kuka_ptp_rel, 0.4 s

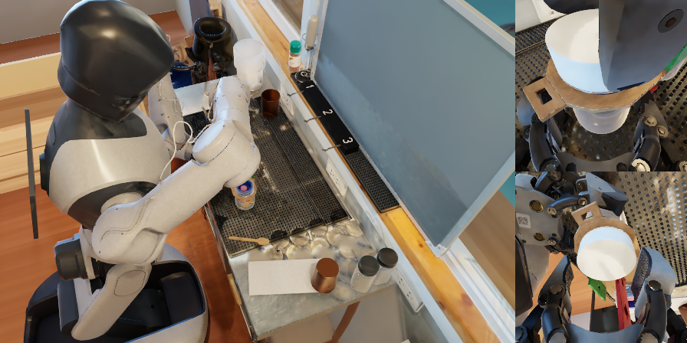R joints 45 -91 -28 -91 44 12 68, 330 50 110, 0 0 -100, 88 -47 0, 68. L joints 3 -38 47 -128 14 39 42, 336 47 42, 71 -69 -13, -70 -71 0, 75. Camera 106 -749 1082, 22 58 -78, 93 -36 0

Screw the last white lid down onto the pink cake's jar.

R: PTP_REL {A1 4.09, A2 3.13, A3 2.60, A4 -0.47, A5 -0.59, A6 -5.88, A7 4.04}
R: GRIP(66.9)
L: PTP_REL {A1 -2.36, A2 7.19, A3 6.81, A4 -4.15, A5 5.90, A6 -1.26, A7 1.29}
L: GRIP(76.4)
